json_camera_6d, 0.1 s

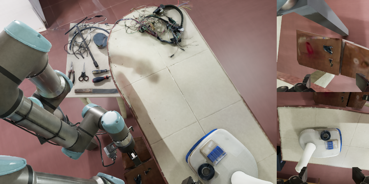R 195 298 654, 42 4 91, -55 -78 29, 87. L -22 297 1054, 24 63 74, -50 -57 65, 87. Camera 1149, 0 -32 -95
{"right": {"position": [0.195, 0.298, 0.654], "rotation": [-0.720, 0.619, 0.313, -0.550, -0.784, 0.287], "gripper": 0.087}, "left": {"position": [-0.022, 0.297, 1.054], "rotation": [-0.833, 0.525, -0.175, -0.499, -0.575, 0.649], "gripper": 0.087}}

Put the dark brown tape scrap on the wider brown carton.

{"right": {"position": [0.195, 0.298, 0.654], "rotation": [-0.720, 0.619, 0.313, -0.550, -0.784, 0.287], "gripper": 0.087}, "left": {"position": [-0.065, 0.255, 1.030], "rotation": [-0.838, 0.518, -0.173, -0.509, -0.627, 0.590], "gripper": 0.087}}
